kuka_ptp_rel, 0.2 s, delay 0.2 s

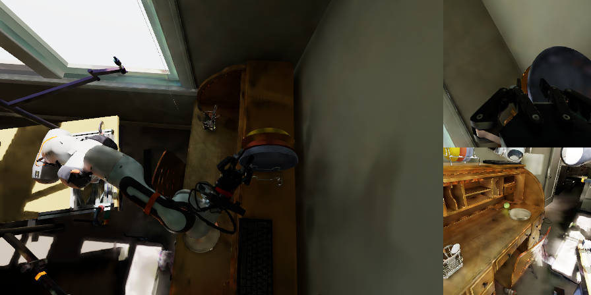R joints -12 47 -26 -59 131 93 106, 843 -165 597, 63 70 35, 75 -44 -49, 38. Camera 739 -320 1270, 3 28 -96, 99 -13 0

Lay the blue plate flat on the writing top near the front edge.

PTP_REL {A1 -0.01, A2 -0.04, A3 -0.03, A4 -0.04, A5 0.00, A6 -0.05, A7 0.00}
GRIP(37.5)
